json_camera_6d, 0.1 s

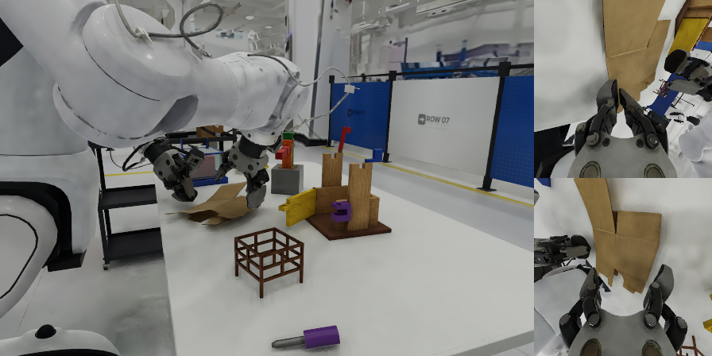R -67 30 751, -34 75 56, 81 54 -23, 97. L -180 43 818, 66 73 -17, 59 -64 -48, 0. Camera 267, 0 -97 -24
{"right": {"position": [-0.067, 0.030, 0.751], "rotation": [0.477, -0.379, 0.793, 0.810, 0.539, -0.230], "gripper": 0.097}, "left": {"position": [-0.180, 0.043, 0.818], "rotation": [0.467, -0.215, 0.857, 0.592, -0.644, -0.484], "gripper": 0.000}}

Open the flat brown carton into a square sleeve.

{"right": {"position": [-0.071, 0.048, 0.753], "rotation": [0.473, -0.373, 0.798, 0.814, 0.531, -0.234], "gripper": 0.097}, "left": {"position": [-0.182, 0.059, 0.822], "rotation": [0.464, -0.210, 0.861, 0.597, -0.644, -0.479], "gripper": 0.000}}
